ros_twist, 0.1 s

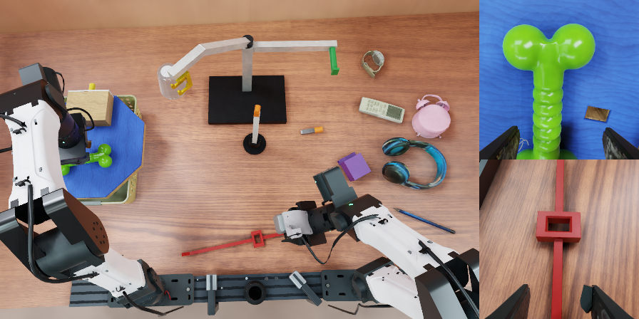R 129 -70 40, -13 69 -71, 98 19 1, 41. L 313 407 150, -1 17 -98, 98 19 2, 56. Camera 33 31 895, 32 0 -95, -2 -100 -1

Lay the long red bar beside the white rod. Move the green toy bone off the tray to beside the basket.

right_twist: {linear: {x: 0.000, y: -0.002, z: -0.027}, angular: {x: 0.00, y: 0.00, z: 0.00}}
right_gripper: {position: 0.040}
left_twist: {linear: {x: 0.003, y: 0.008, z: -0.023}, angular: {x: 0.00, y: -0.01, z: 0.04}}
left_gripper: {position: 0.055}
